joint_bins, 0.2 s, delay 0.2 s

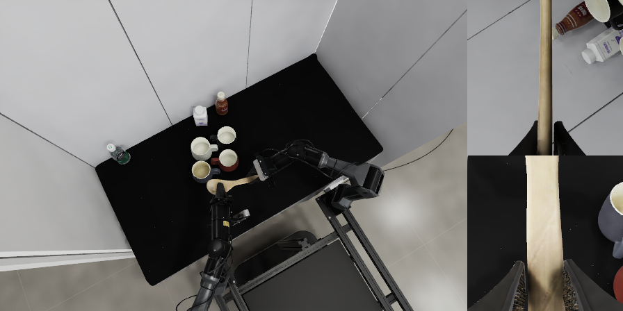R joints 32 83 -68 46 52 -67, 243 -2 229, 10 78 -62, 98 -17 -6, 22. L joints -52 51 -45 62 25 58, 261 118 300, 84 -47 -27, 5 56 -82, 6. Camera 63 186 1414, 24 -15 -96, -52 -85 0

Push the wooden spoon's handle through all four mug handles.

128 128 126 128 129 128 115 129 128 128 129 127 125 0
